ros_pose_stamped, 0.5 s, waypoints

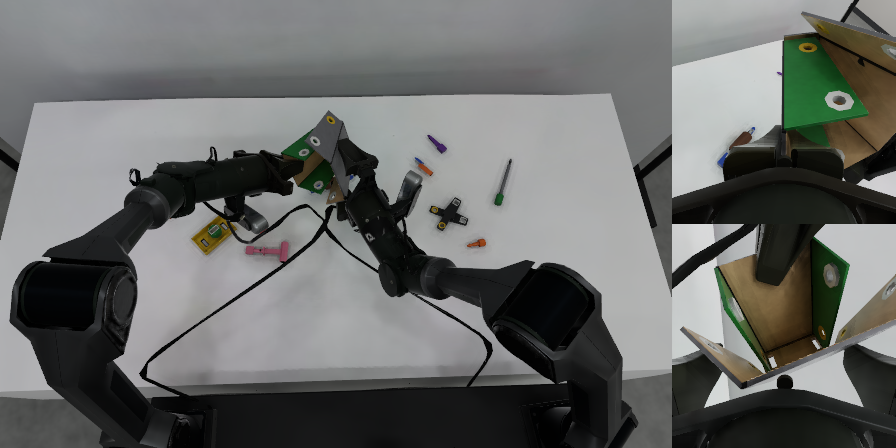R 424 39 224, 89 44 -11, 18 -13 97, 99. L 430 120 220, 44 -72 -53, -65 -67 37, 3. Camera 20 38 954, 38 2 -93, -1 -100 -2
right_pose: {position: {x: 0.4244, y: 0.0385, z: 0.2236}, orientation: {x: 0.455, y: 0.590, z: 0.597, w: 0.297}}
right_gripper: {position: 0.0994}
left_pose: {position: {x: 0.4295, y: 0.1204, z: 0.2204}, orientation: {x: 0.839, y: -0.246, z: 0.359, w: 0.326}}
left_gripper: {position: 0.0030}

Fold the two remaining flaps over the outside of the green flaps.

right_pose: {position: {x: 0.4372, y: 0.0615, z: 0.2481}, orientation: {x: 0.442, y: 0.642, z: 0.545, w: 0.309}}
right_gripper: {position: 0.0991}
left_pose: {position: {x: 0.4310, y: 0.1217, z: 0.2209}, orientation: {x: 0.839, y: -0.246, z: 0.358, w: 0.327}}
left_gripper: {position: 0.0000}
